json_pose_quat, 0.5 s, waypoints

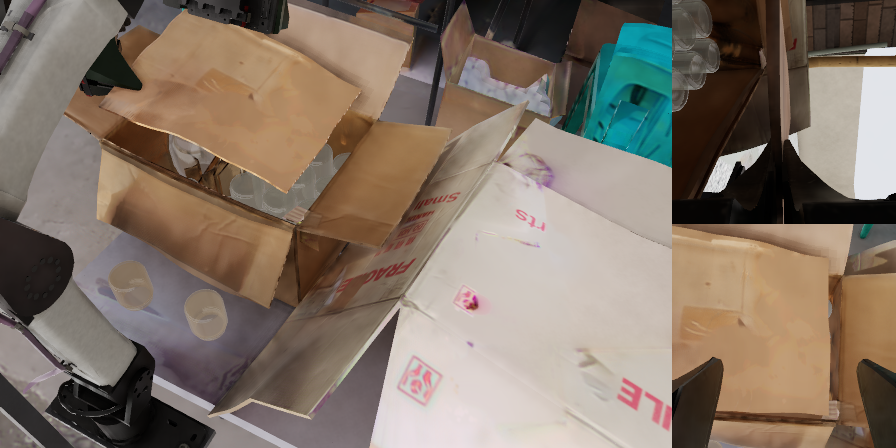R 377 -221 483, 86 3 -51, 4 -100 1, 83. L 376 1 291, 31 -94 -12, -9 -16 98, 3. Camera -136 -588 870, 56 27 -78, 45 -89 1
{"right": {"position": [0.377, -0.221, 0.483], "rotation": [0.008, -0.869, -0.020, -0.494], "gripper": 0.083}, "left": {"position": [0.376, 0.001, 0.291], "rotation": [0.646, 0.745, 0.069, 0.148], "gripper": 0.003}}

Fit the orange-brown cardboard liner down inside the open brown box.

{"right": {"position": [0.372, -0.231, 0.468], "rotation": [-0.002, -0.884, 0.006, -0.468], "gripper": 0.084}, "left": {"position": [0.375, 0.001, 0.291], "rotation": [0.646, 0.746, 0.070, 0.149], "gripper": 0.000}}
